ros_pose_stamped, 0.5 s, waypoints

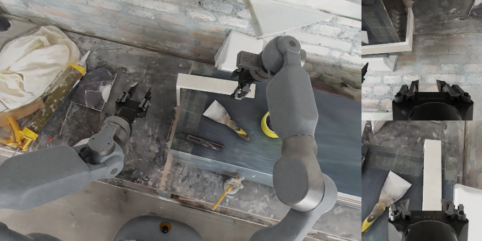R 647 -143 304, 4 32 -95, 99 10 7, 71. L 530 125 421, 86 -7 -51, 8 100 0, 40. Camera 177 -73 1327, 29 7 -95, 22 -97 0
right_pose: {position: {x: 0.6471, y: -0.1434, z: 0.3039}, orientation: {x: -0.657, y: -0.736, z: -0.136, w: 0.095}}
right_gripper: {position: 0.0713}
left_pose: {position: {x: 0.5295, y: 0.1252, z: 0.4210}, orientation: {x: 0.037, y: 0.867, z: -0.020, w: 0.496}}
left_gripper: {position: 0.0402}

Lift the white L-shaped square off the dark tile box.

right_pose: {position: {x: 0.6693, y: -0.0691, z: 0.2892}, orientation: {x: -0.701, y: -0.663, z: -0.188, w: 0.181}}
right_gripper: {position: 0.0721}
left_pose: {position: {x: 0.5295, y: 0.1253, z: 0.4211}, orientation: {x: 0.037, y: 0.867, z: -0.020, w: 0.496}}
left_gripper: {position: 0.0405}
